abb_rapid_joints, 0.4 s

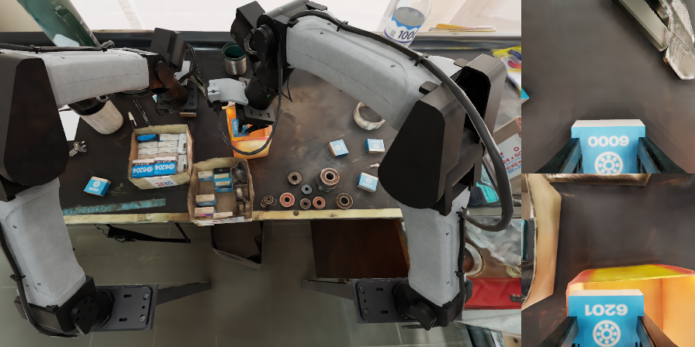R joints 35 132 121 -67 -21 -61, 370 27 112, -6 41 -91, 99 14 0, 36. L joints -15 129 93 -30 -6 -13, 506 190 20, 42 -1 -91, -1 -100 0, 37. Camera 52 -2 548, 41 -3 -91, -2 -100 2
T_ROB_R: MoveAbsJ [35.5,132.2,120.9,-67.1,-21.2,-60.6], vmax, fine, tool0;
T_ROB_R: g_MoveTo 36.3;
T_ROB_L: MoveAbsJ [-15.1,129.4,93.1,-29.6,-5.9,-13.2], vmax, fine, tool0;
T_ROB_L: g_MoveTo 36.8;

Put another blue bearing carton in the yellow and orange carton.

T_ROB_R: MoveAbsJ [35.5,132.2,120.6,-66.8,-21.2,-60.4], vmax, fine, tool0;
T_ROB_R: g_MoveTo 76.3;
T_ROB_L: g_MoveTo 27.9;
